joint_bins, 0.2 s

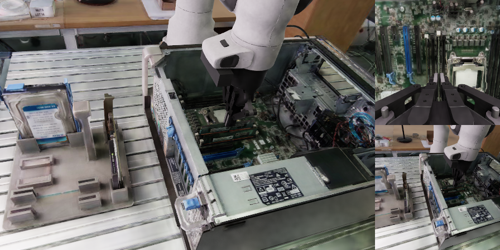R joints 41 4 -9 -158 2 161 40, 334 206 80, 0 0 -100, -81 -58 0, 2. Camera 791 213 485, -69 -15 -71, -33 94 12

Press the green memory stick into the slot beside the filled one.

128 128 128 128 128 128 128 0
